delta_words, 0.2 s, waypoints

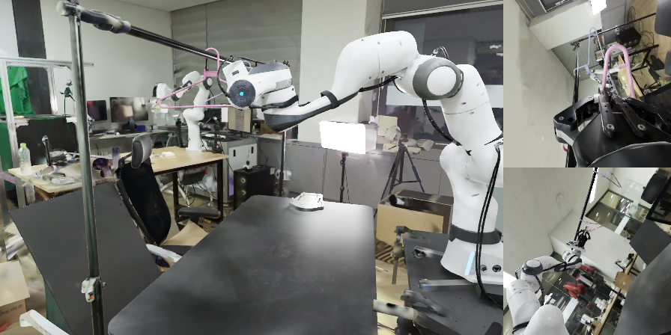R -19 -6 1222, 2 -2 100, -36 93 3, 6. Camera 618, 0 21 98, 100 0 0

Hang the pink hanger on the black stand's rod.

R left 4 down 10 near 1 tipnear 1 cw 1 tipleft 1 close 6
